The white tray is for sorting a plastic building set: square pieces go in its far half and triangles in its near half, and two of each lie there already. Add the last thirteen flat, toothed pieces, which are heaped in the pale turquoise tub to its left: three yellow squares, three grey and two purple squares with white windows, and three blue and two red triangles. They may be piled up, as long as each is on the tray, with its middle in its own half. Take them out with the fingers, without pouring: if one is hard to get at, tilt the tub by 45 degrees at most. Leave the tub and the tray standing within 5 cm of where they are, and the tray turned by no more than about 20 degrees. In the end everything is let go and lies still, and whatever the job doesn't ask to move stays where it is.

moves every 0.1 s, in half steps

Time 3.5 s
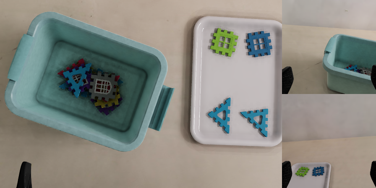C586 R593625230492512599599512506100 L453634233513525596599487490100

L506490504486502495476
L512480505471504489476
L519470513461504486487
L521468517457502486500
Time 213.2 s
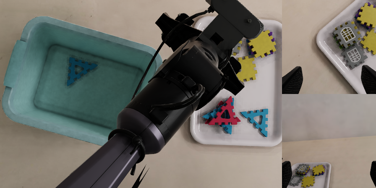C586 R593625230492512599599512506100 L534652279529590533575500434075

L436472501500480500500
L426476497498476500500
L414474492498474500500
L432480497498480500500
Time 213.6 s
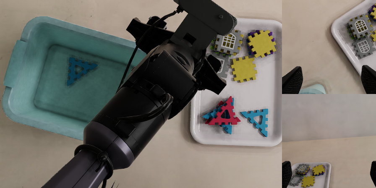C586 R593625230492512599599512506100 L524647278526590535583498444075

L430486495498478502500
L422492491496474502500
L409494484494470502500
L432496491496478502500
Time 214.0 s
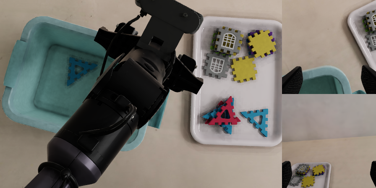C586 R593625230492512599599512506100 L513645276522591536589496455075

L429506489496476504500
L423518487496472504500
L419524484494468504500
L421536487496468502500
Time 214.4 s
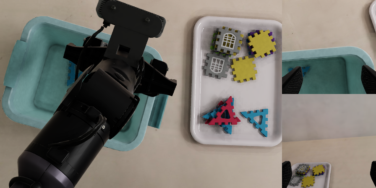C586 R593625230492512599599512506100 L501648272514593535595497469075

L430544491498468502500
L438548493498470502500
L444556496500474502500
L448560498500476502500
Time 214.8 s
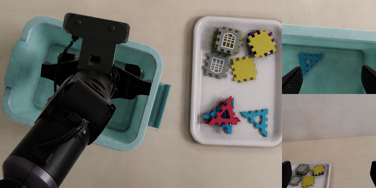C586 R593625230492512599599512506100 L491656269508594534599498485075

L464542502502484502500
L472540503502488502500
L474546505500490502500
L480538505500492502500
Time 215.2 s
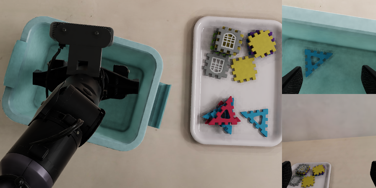C586 R593625230492512599599512506100 L487662269505594534600498492075

L480538503500494502500
L482536505500494502500
L482538505
L484530505
